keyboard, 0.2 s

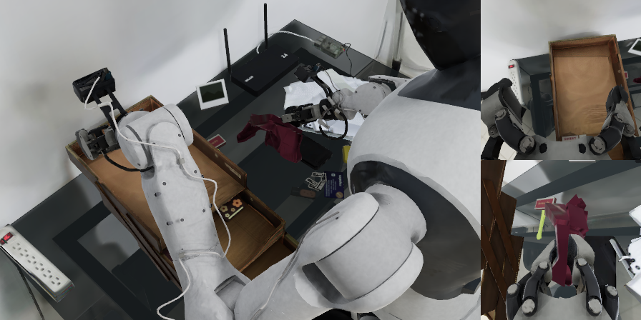R 123 1031 979, -83 51 22, 50 53 68, 16. L -257 780 710, -50 60 62, 78 1 62, 120. Camera 1137, 0 78 63, 100 0 0

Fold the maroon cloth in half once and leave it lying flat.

R> a3 r3 s8 x4
